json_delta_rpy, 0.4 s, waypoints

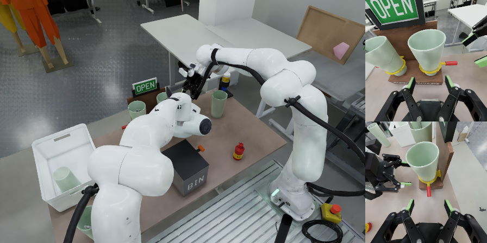R 635 -201 152, 0 63 -78, 98 -15 -13, 83. L 575 -78 129, 84 0 -54, -3 -100 -4, 83. Camera -182 337 982, 59 -38 -72, -54 -84 1

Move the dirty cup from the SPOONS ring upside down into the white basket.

{"right": {"position": {"x": 0.5, "y": 6.2, "z": -12.0}, "rotation": {"roll": 1.5, "pitch": 0.5, "yaw": 3.3}}, "left": {"position": {"x": 12.2, "y": -3.9, "z": -5.4}, "rotation": {"roll": -2.2, "pitch": -3.5, "yaw": 2.4}}}
